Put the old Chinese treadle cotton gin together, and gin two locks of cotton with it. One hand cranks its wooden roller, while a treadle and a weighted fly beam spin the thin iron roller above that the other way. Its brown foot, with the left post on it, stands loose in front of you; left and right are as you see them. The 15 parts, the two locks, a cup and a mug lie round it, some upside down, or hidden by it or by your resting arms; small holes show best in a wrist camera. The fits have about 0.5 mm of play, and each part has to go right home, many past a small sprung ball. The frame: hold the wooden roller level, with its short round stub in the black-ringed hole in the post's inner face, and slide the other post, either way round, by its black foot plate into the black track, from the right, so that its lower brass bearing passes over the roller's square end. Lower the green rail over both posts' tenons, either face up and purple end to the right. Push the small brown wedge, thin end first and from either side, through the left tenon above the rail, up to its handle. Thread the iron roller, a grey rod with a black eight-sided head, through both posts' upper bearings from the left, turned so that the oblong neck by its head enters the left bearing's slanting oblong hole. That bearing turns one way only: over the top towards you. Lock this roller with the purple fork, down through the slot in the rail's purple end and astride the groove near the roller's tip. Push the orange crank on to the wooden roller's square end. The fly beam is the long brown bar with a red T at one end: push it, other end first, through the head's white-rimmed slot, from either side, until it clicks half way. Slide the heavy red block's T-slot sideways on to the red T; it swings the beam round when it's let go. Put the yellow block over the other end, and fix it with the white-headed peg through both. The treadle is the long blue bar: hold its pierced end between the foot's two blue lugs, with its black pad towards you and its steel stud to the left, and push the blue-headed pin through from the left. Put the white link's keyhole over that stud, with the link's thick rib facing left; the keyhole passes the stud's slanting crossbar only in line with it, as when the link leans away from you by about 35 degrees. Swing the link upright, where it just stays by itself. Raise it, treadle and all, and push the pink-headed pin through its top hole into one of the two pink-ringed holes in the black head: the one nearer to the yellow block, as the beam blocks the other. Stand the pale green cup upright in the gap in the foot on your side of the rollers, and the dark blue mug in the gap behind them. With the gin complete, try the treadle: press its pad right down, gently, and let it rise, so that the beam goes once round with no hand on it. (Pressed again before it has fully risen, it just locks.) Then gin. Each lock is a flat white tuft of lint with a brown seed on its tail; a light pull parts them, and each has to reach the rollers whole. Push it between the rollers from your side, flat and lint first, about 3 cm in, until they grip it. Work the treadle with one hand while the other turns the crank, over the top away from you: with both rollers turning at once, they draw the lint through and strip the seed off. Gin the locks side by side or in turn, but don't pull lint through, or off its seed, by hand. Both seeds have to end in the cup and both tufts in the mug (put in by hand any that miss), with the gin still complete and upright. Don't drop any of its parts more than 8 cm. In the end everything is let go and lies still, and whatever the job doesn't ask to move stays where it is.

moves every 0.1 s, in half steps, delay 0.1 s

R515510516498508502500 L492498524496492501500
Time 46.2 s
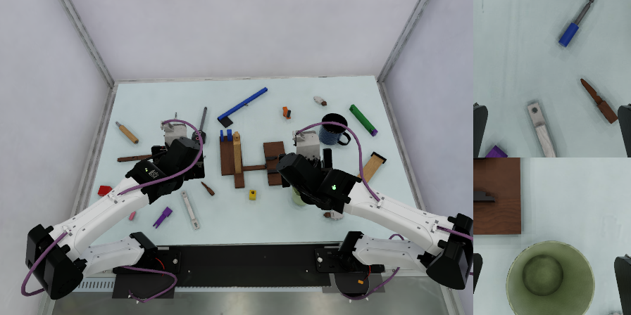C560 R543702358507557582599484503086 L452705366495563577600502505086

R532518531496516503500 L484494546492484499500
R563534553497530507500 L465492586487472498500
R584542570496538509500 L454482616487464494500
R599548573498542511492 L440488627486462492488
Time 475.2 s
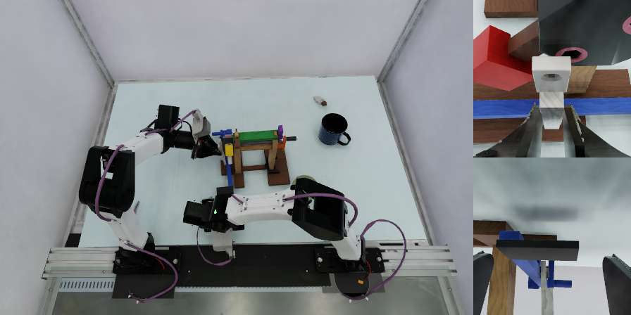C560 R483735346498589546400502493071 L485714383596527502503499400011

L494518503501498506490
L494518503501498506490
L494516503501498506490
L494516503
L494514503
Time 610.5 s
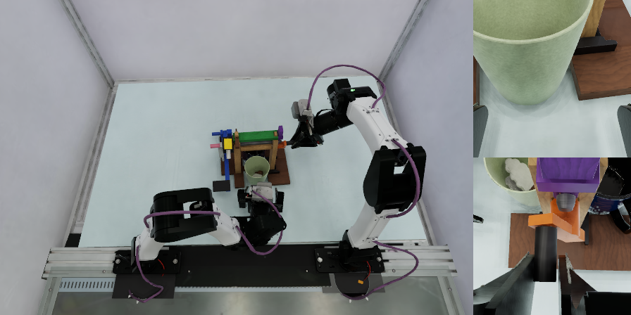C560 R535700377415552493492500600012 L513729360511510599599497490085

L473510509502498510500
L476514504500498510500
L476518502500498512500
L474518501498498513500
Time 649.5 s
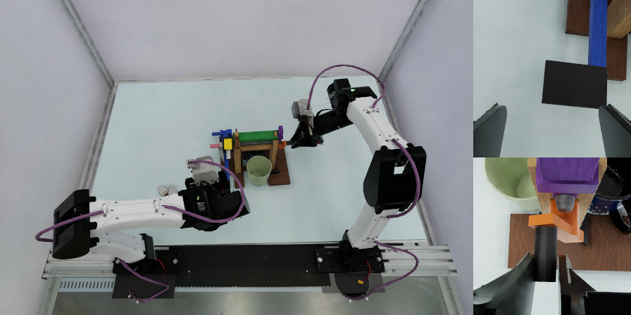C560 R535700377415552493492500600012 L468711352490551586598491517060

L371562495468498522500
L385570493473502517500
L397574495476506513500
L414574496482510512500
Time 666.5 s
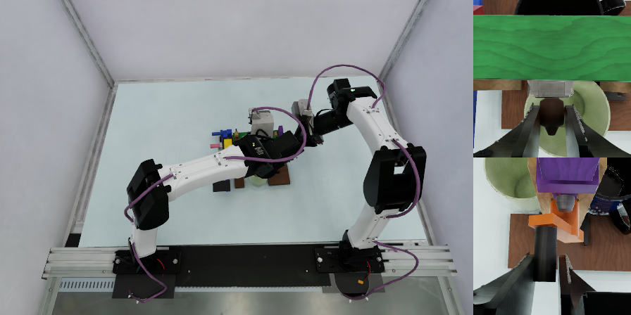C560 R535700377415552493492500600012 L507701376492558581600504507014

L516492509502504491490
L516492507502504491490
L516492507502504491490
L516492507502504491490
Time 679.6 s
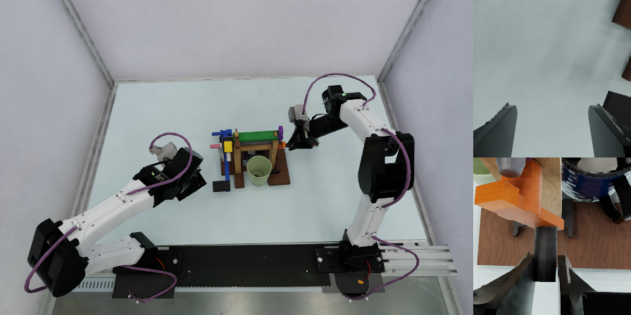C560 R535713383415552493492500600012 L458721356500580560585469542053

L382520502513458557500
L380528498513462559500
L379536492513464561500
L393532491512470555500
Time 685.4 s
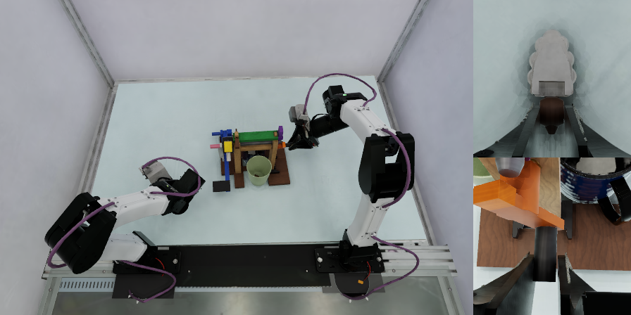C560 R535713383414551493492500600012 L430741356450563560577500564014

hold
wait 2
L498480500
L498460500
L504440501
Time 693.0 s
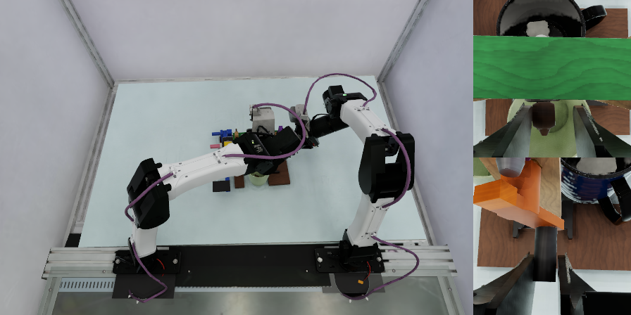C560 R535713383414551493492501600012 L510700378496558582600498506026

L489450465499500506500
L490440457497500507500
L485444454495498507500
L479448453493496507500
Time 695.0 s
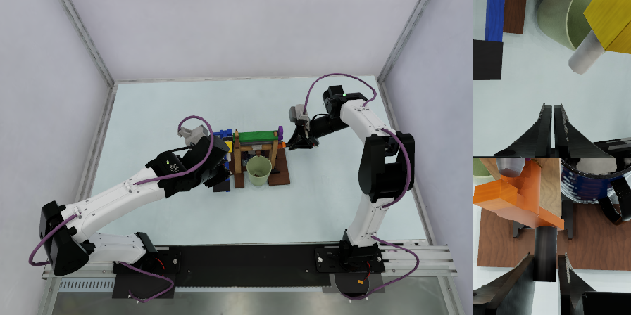C560 R535713383414551493492501600012 L486700356530572562584449519000

L477554498492518481500
L485556497497520482500
L495562493497520486500
L499568492498518488500
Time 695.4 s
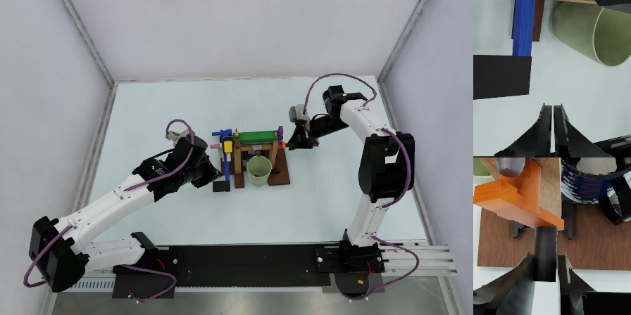C560 R535713383414551493492501600012 L479708358537571560580442518000

L506560491498516490500
L508554490498514490500
L510534490499512492500
L510520490499510494500
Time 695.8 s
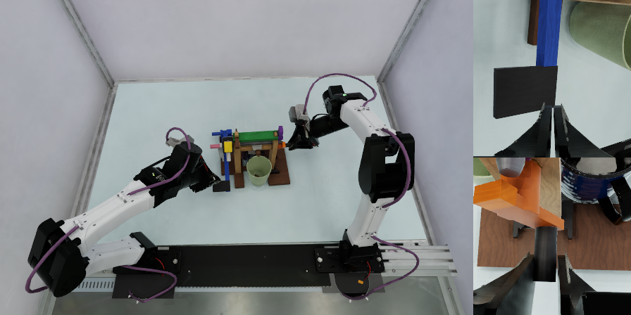C560 R535713383414551493492501600012 L479715359540570559579441516000

L510512490499508494500
L508514488497508496500
L505518485495508497500
L503520483494508499500
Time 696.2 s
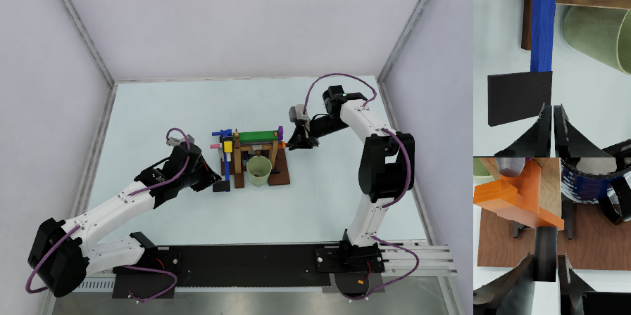C560 R535713383414551493492501600012 L480714359542568560578439515000

L503518483494508499500
L502510489496506499500
L501506494
hold
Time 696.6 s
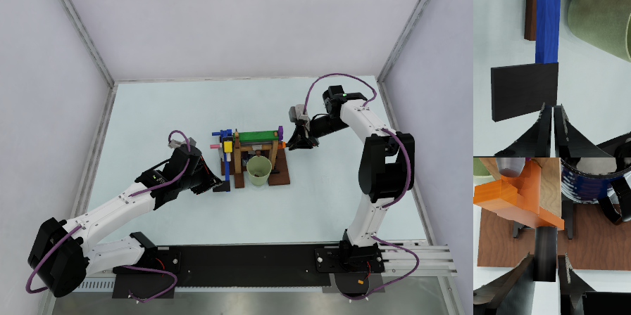C560 R535713383414551493492501600012 L480717357544569557578439514000

hold
hold
hold
R500504488498500498490 L498512502
R500508476494500499490 L500524502
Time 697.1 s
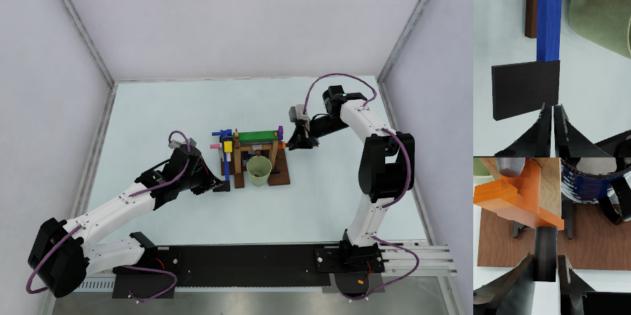C560 R535713383414551493492501600012 L480717357545569557578438513000

R500508465494500499490 L500536502
R499502462 L501540504
R499494464 L503540506
R498488470502500502490 L503540508
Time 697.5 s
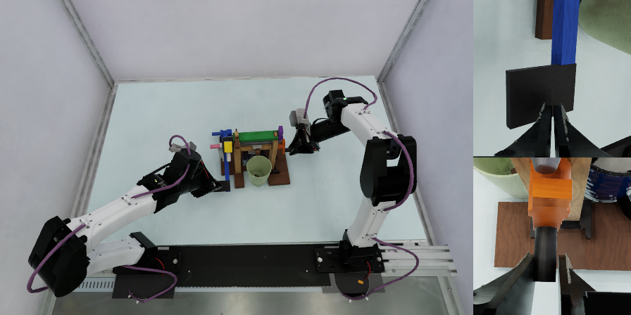C560 R536713378414551491492504600012 L480722357545569556578439514000

R496484476 L503540508
R495482483505500503490 L499548504
R496482491505500503490 L496556501
R497480494505500503490 L494560501497498507500
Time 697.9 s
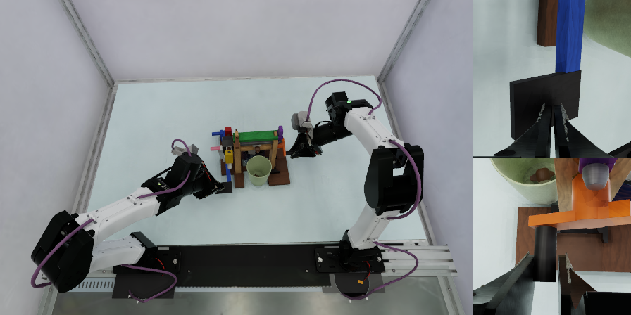C560 R536709373414550492492501600012 L481727357547567557576436512000

R498482498 L494566499497496507500
R498480500502500502490 L494568501497496507500
R498480502 L492564501497496507500
R499476504502500502490 L492560499497496507500
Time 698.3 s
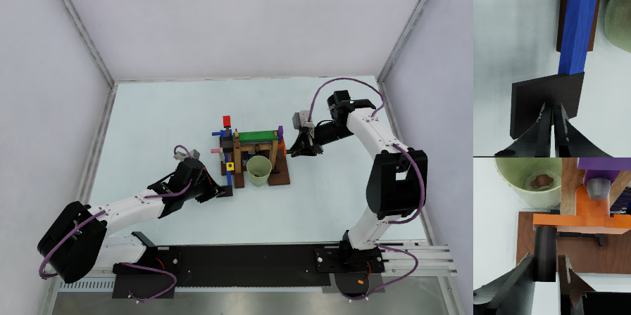C560 R536706373414550494492499600012 L481735358547567557576437512000

R499476506 L492544499497496507500
R499478506 L491532498497498507500
R499480506 L492520499497498505500
R499482506 L492514499
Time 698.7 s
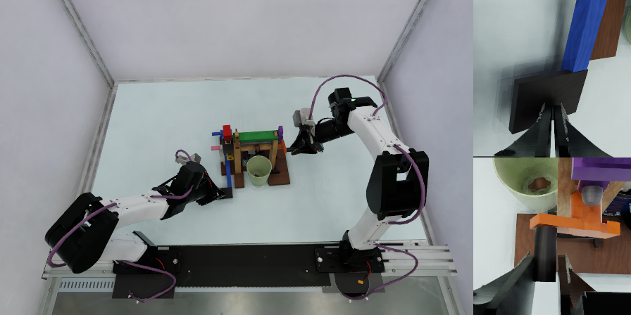C560 R536704373414550494492497600012 L481739357547568557576437512000

R499484506 L490518500497496507500
R499486506498500500490 L486522499496494509500
R499486504 L485492497496496509500
R499488504 L485460495496496509500
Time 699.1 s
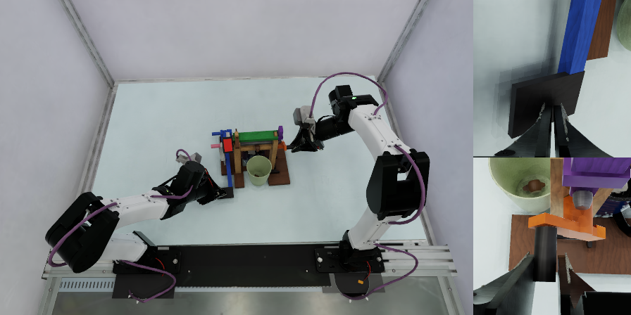C560 R535702374414550495492495600012 L482738358548566557576435511000

R499488504 L485432495496496509500
R499490504 L493424497
R499490504494500499490 L502420502
R499490504494500499490 L500434498
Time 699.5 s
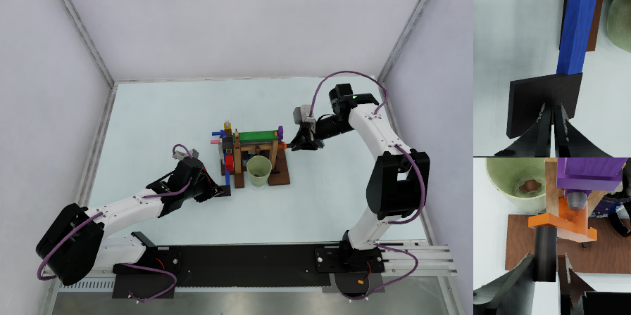C560 R535701375414550496492494600012 L481729358546568558577437513000

R499488506 L497446492
R499488506 L499448492
R499488506 L501448496
R497490505 L504450497
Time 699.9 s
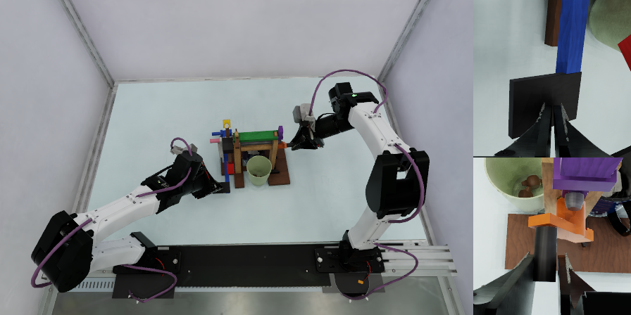C560 R535701376414551495492495600012 L479724357544570556578440514000

R497490507 L506454499
R497488507 L506454499
R499488508 L506456499
R500488510 L508462499
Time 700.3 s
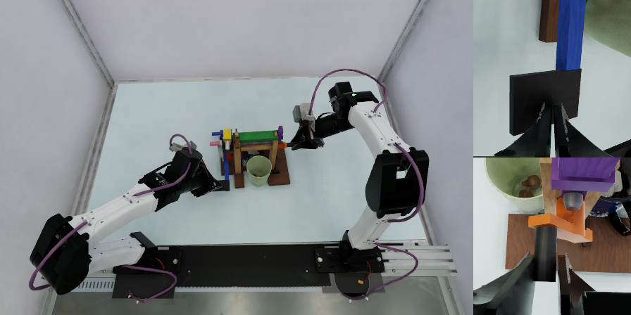C560 R535701376414551495492496600012 L479722357543571555579441515000

R498488513494500499490 L511460502505502495500
R498488511494500499490 L511462504507502495500
R498490511491500498490 L511462504507502493500
R499492508494500499490 L513460506507502493500
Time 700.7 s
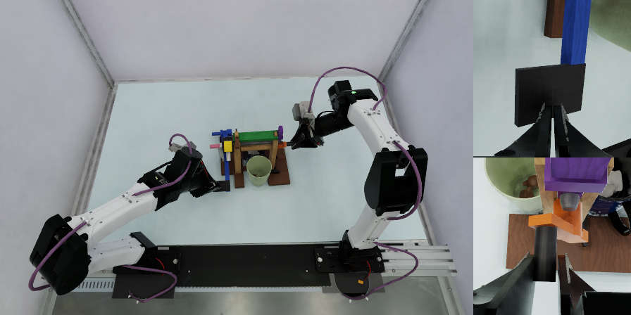C560 R535701376414551494491498600012 L478722356542572555580442516000

R499492508 L513462506507502493500
R499492508 L513466506507502493500
R499492508 L509478502503500495500
R499492508 L504492499
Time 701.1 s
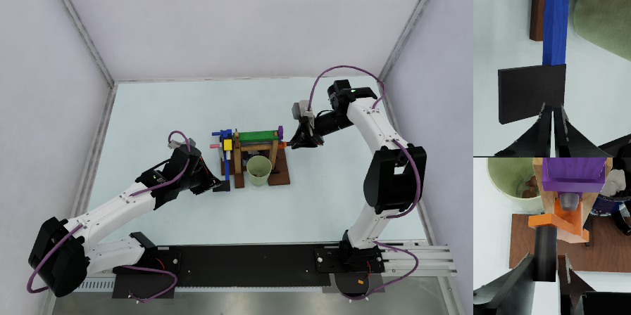C560 R535700376415551493491500600012 L480717358544569557578439514000

R499494506
R499494504
R499496504
R499496504
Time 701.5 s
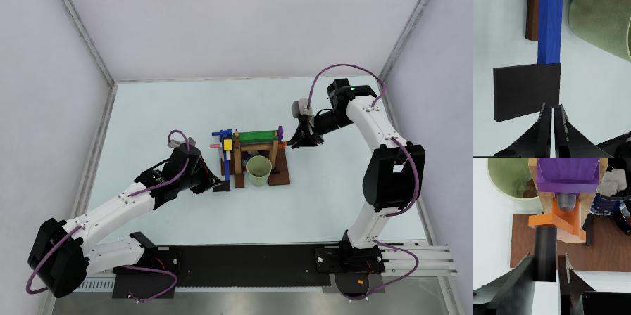C560 R535700377415552492491501600012 L480716357544569557578439514000

R498496502
R498496502
R498496502
R498496502
R498496502
R498496502
R498496502
R498496502
R498496502
R500498502 L482486493
R500500500500500500490 L465472484
R500500500500500500525 L447458475
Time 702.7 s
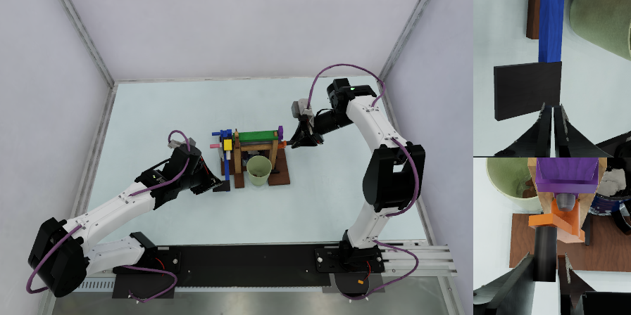C560 R535700377415552492491501600012 L479717357544570557578439515000

R500500500500500500525 L437448469
R500502500500500500523 L454464472
R516502497 L462480468496508503500
R528498499497500492500 L466492468493508505500
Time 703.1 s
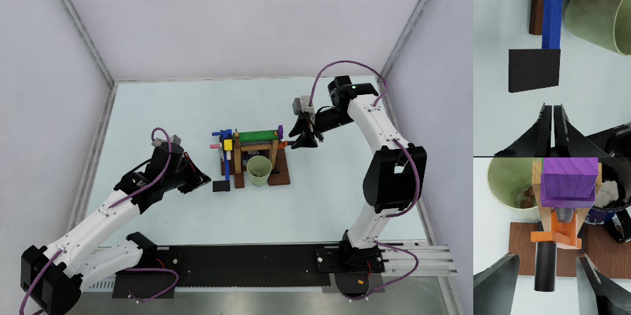C560 R534697377413549493491499600036 L471707355544567560576437514000

R535490502497500492500 L473496475495508505500
R538488505499500492500 L482494481498506502500
R535502504495500493500 L494496487500508500500
R529518501492498491500 L498502490498506500500
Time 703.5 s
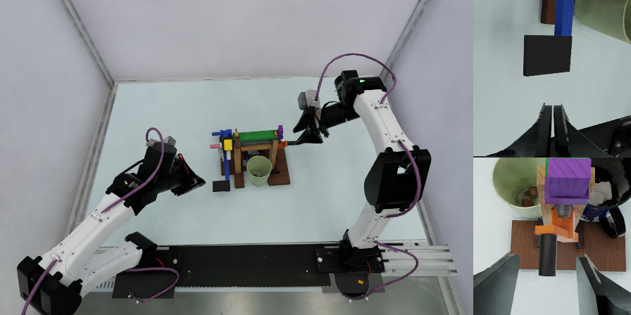C560 R538689377413549495492497600036 L468706352543569559578439515000

R525524503492498491500 L499502492
R523528506492498491500 L499502494
R526526507492498491500
R526526509492498491500
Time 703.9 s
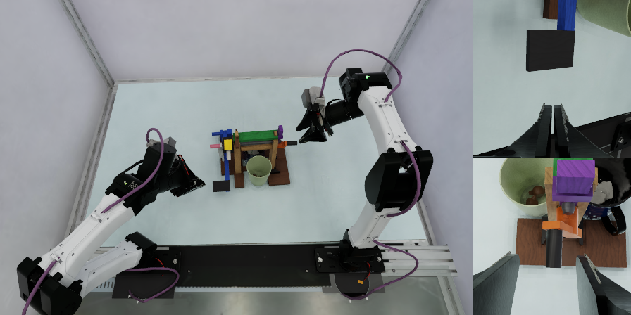C560 R539687376413549494492498600036 L468707352544569557578439515000

R527524511492498491500
R524532510492498491500
R520536509492498491500
R518540507492498491500
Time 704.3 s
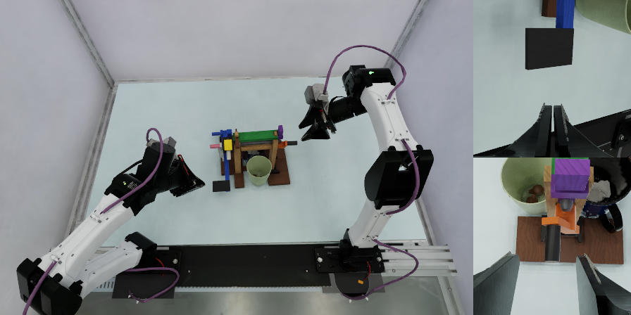C560 R540685377413549494492498600036 L468707351544569557578439514000

R516540509494498491500
R516540511494500491500
R516540511494500491500
R516538509494500491500
